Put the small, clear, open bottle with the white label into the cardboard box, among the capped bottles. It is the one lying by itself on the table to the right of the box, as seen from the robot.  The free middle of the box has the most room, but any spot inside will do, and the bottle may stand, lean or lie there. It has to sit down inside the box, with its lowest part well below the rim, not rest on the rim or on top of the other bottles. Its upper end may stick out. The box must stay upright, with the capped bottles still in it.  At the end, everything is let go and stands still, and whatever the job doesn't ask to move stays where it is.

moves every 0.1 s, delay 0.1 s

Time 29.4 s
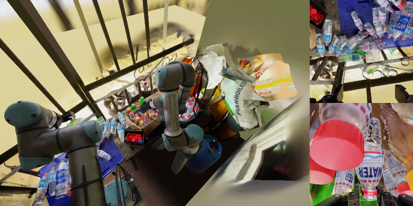C551 R465748433427566518476499403030 L387646336470587538421500439087

R500504501
R500504501
R500504501
R500503502
R500503502
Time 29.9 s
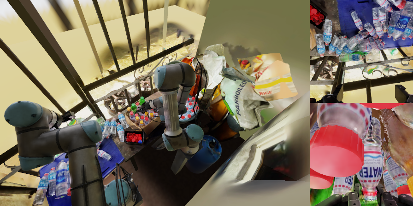C551 R465749433427566518476499403030 L387646336470587538421500439087

R500502502
hold
hold
hold
hold
R501500501500500500514
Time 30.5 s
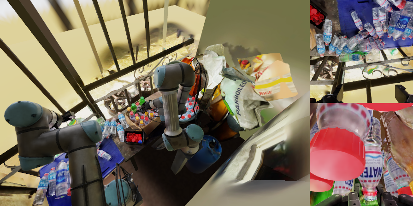C551 R465750433427566518476500403030 L387646336470587538421500439087

R501500501500500500509
R501500500500500500509
R501500500500500500509
R500500500500500500509
hold
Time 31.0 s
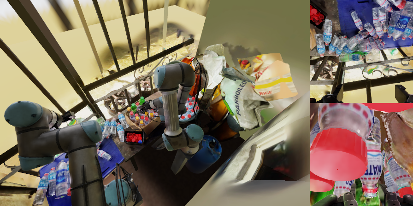C551 R465750434427566518476500403040 L387646336470587538421500439087

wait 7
R500494500
R500488500
R500488500
R500484499
R500482499
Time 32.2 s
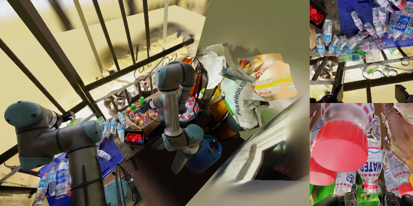C551 R465748434427566518476500403039 L387646336470587538421500439087

R500479499
R500477499
R501476499
R501475499500500500505
R501475499500500500505
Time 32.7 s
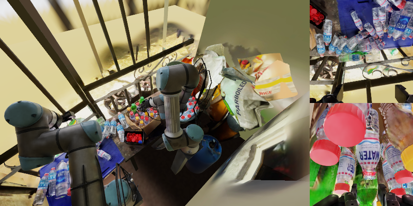C551 R465742434427566518476500403039 L387646336470587538421500439087

R500475500500500500505
R500475500500500500505
R500475500
R500474501
R500476501
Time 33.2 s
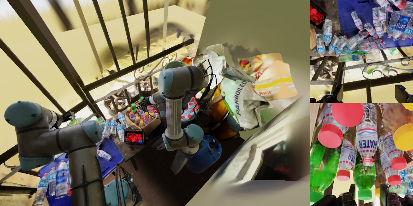C551 R465734433427566518476500403044 L387646336470587538421500439087

R500476500
R500476500
R500476500
R500475500
R500475500
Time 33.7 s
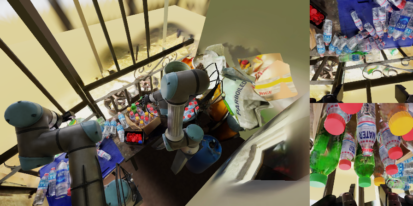C551 R465727433427566518476500403044 L387646336470587538421500439087

R500475500
R500481500
R500480500500500500540
R500480501500500500540
R500478501500500500540
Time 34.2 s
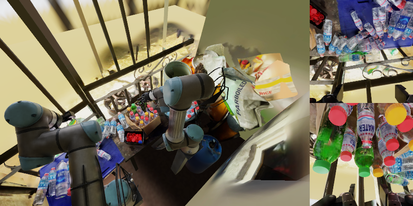C551 R465721433427566518476500403044 L387646336470587538421500439087

R500478501500500500540
R500478500500500500534
R500479500500500500519
R500484500500500500505
R500489500
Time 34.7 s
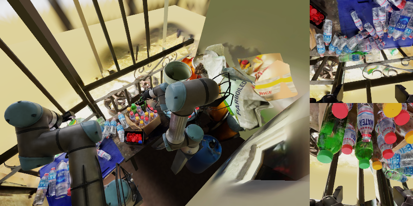C551 R465714433427566518476499403085 L387646336470587538421500439087

R500493500
R500496500
R500498500
hold
hold
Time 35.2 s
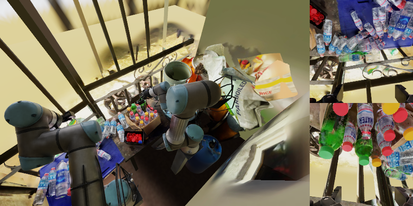C551 R465712433427566518476499403088 L387646336470587538421500439087

hold
hold
hold
hold
hold
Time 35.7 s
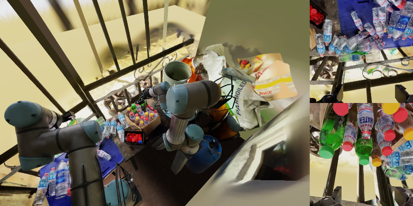C551 R465712433427566518476500403088 L387646336470587538421500439087

hold
hold
hold
hold
hold
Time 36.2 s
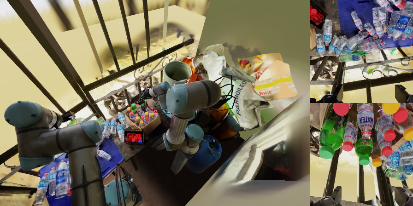C551 R465712434427566518476500403088 L387646336470587538421500439087

hold
hold
hold
hold
hold
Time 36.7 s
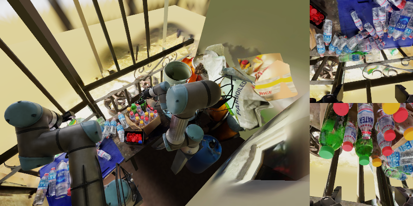C551 R465712434427566518476500403088 L387646336470587538421500439087

done
